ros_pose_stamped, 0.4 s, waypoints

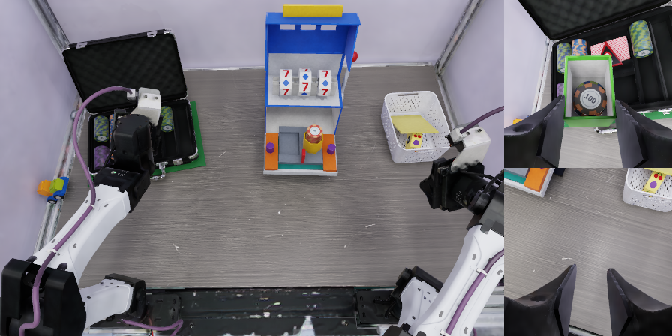R 197 -336 250, 79 21 -57, 26 -97 0, 30. L 369 304 213, 90 26 -35, 12 -91 -39, 48. Camera -168 15 970, 49 1 -87, -1 -100 -2
right_pose: {position: {x: 0.1973, y: -0.3357, z: 0.2502}, orientation: {x: -0.878, y: -0.117, z: -0.459, w: 0.061}}
right_gripper: {position: 0.0300}
left_pose: {position: {x: 0.3693, y: 0.3038, z: 0.2126}, orientation: {x: -0.818, y: 0.059, z: -0.536, w: 0.199}}
left_gripper: {position: 0.0479}

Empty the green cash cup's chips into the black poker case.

right_pose: {position: {x: 0.1973, y: -0.3356, z: 0.2504}, orientation: {x: -0.879, y: -0.117, z: -0.459, w: 0.061}}
right_gripper: {position: 0.0302}
left_pose: {position: {x: 0.4059, y: 0.3516, z: 0.1625}, orientation: {x: -0.812, y: 0.082, z: -0.528, w: 0.236}}
left_gripper: {position: 0.0415}
